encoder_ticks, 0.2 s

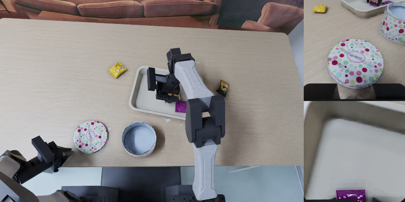R joints 9 134 111 -66 -20 -84, 445 -137 17, -3 34 -94, 100 5 -2, 66. L joints 53 89 32 -48 59 107, 195 273 17, 60 -63 -49, -72 -70 1, 12. Camera 51 -35 838, 41 -2 -91, -1 -100 2
2149,3577,3311,1303,1821,1096,66,2651,3066,2412,1499,2722,3267,12

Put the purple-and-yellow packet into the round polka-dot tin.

2142,3568,3270,1323,1822,1090,66,2651,3066,2412,1499,2722,3267,12
